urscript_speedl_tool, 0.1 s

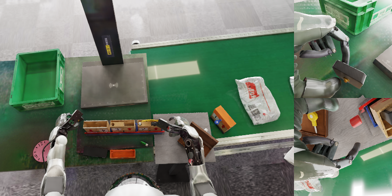R 128 1194 381, -41 90 -10, 0 11 99, 69, tips 23 101 125, 22 182 122, 2 108 56, -15 114 66, -36 110 60. L -445 1219 442, 46 84 30, 49 5 -87, 13, tips 21 -116 120, 23 -139 121, 2 -109 60, -15 -115 69, -37 -114 64. Camera 1300, -1 90 43, 100 1 0

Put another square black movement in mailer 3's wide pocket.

speedl(in_tool([0.000, 0.000, 0.000, 0.00, 0.00, 0.00]), a=5) # right
rq_move(50) # right
set_thumb([0.000, 0.000, 0.000]) # right
set_index([0.000, 0.000, 0.000]) # right
set_middle([0.000, 0.000, 0.000]) # right
set_ring([0.000, 0.000, 0.000]) # right
set_little([0.000, 0.000, 0.000]) # right
speedl(in_tool([0.054, 0.005, -0.025, 0.12, 0.13, 0.11]), a=5) # left
rq_move(255) # left
set_thumb([0.000, 0.000, 0.000]) # left
set_index([0.000, 0.000, 0.000]) # left
set_middle([0.000, 0.000, 0.000]) # left
set_ring([0.000, 0.000, 0.000]) # left
set_little([0.000, 0.000, 0.000]) # left
